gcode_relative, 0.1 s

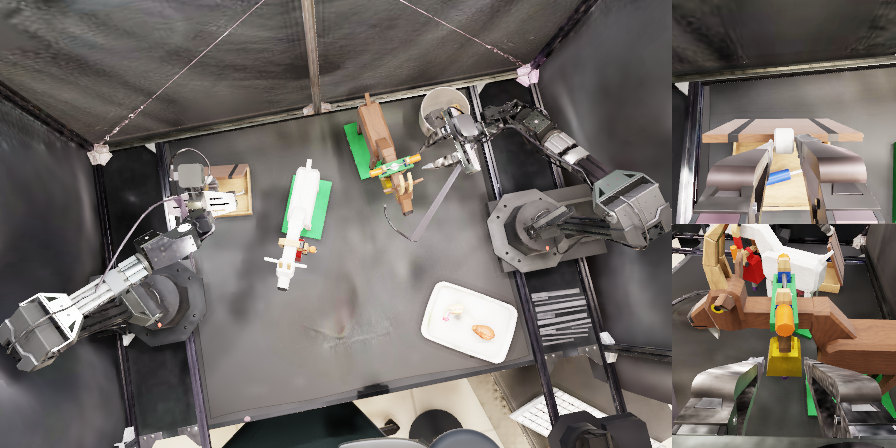R 192 -206 208, -13 86 -49, 99 15 -1, 33. L 242 290 161, 66 -10 -75, -13 -99 2, 16. Camera -89 61 1346, 15 -4 -99, -19 -98 1

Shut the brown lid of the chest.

T1 G91 G1 X0.0 Y0.0 Z0.0 A0.0 B0.0 C0.0 S34.2
T2 G91 G1 X-8.5 Y0.6 Z-8.0 A0.1 B-0.2 C0.0 S1.0
